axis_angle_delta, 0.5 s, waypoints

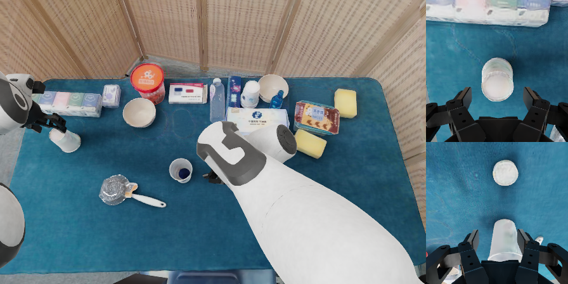R 461 54 91, -1 53 -85, -100 -5 -2, 55. L 509 574 121, 0 0 -100, 11 -99 0, 72. Camera 249 16 858, 36 4 -93, 13 -99 1

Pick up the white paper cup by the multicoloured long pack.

right position: -0.6 -4.9 -0.2; rotation: -0.99 -0.04 0.09 24.5; gripper: 5.5
left position: 0.0 0.0 0.0; rotation: 0.16 -0.99 -0.04 0.1; gripper: 7.2
